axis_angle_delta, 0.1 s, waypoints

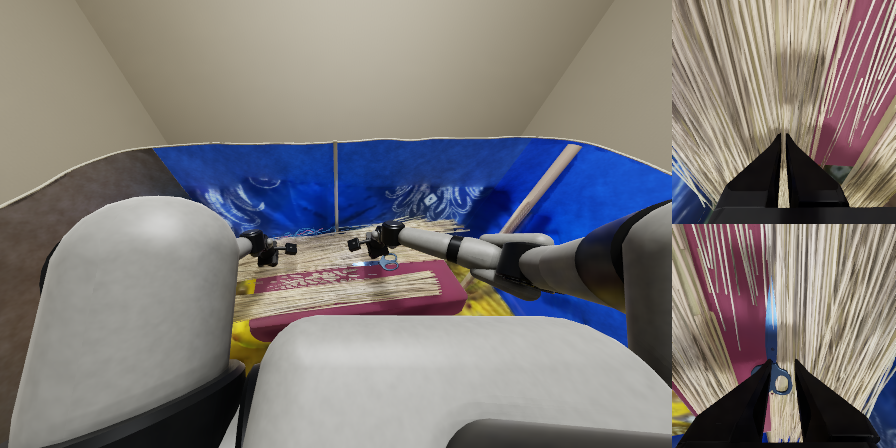R 509 -92 57, 11 2 -99, 98 13 11, 28. L 481 317 23, 4 1 -100, -98 -18 -4, 5. Base. Camera 63 58 697, 69 0 -72, 0 -100 0

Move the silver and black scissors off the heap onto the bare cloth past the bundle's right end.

right position: -0.9 -0.4 -0.6; rotation: -0.21 0.34 -0.92 0.6
left position: 0.0 0.0 0.0; rotation: 0.32 -0.26 -0.91 0.8; gripper: 0.4
base: -0.1 0.0 0.0
